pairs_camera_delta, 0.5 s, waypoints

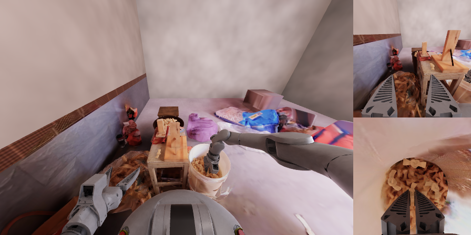R 247 428 805, 0 82 57, -100 -4 7, 15. L -244 249 480, -1 -13 99, 100 2 1, 119. Base. Camera 999, 0 -86 -51

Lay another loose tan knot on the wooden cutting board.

R: position x=-1 y=-21 z=-22 grip=-10 | L: position x=+0 y=+0 z=+0 | base forward=+0 left=+0 turn_left=+0.0
